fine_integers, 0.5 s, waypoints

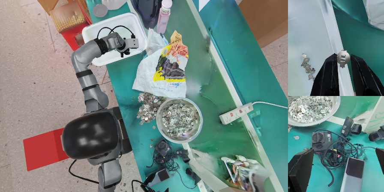R 166 -277 212, 74 32 -59, 40 -92 -1, 80. L 198 417 143, 30 8 -95, -15 -98 -13, 16. Camera 173 9 875, 5 17 -98, 96 -29 0
16561,-27696,21249,-25935,-5302,-13102,7980,19772,41677,14262,-29938,2600,-4492,1574

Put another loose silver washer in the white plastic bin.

16562,-27690,21260,-25936,-5319,-13101,7980,11896,52526,7612,-27883,-172,-3443,0
